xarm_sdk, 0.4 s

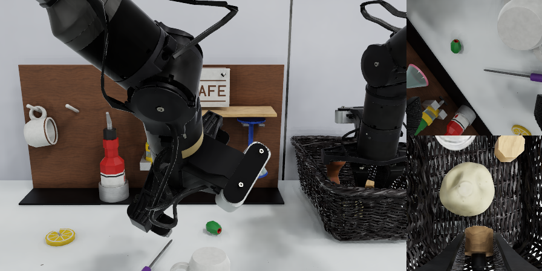R 447 -259 76, 26 -7 -96, -7 -100 6, 25. L 310 43 131, 63 -5 -77, -64 53 -56, 99. Camera -185 29 355, 96 -2 -28, -2 -100 0
right.set_servo_cartesian([447.4, -258.5, 75.6, 176.7, -15.3, -3.2])
right.set_gripper_position(217)
left.set_servo_cartesian([309.7, 42.9, 131.0, -144.2, 17.6, -117.1])
left.set_gripper_position(847)

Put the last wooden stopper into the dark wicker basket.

right.set_servo_cartesian([445.4, -263.2, 65.4, 176.5, -15.1, -3.5])
right.set_gripper_position(119)
left.set_servo_cartesian([274.9, 32.1, 98.5, -153.8, 40.6, -138.8])
left.set_gripper_position(850)
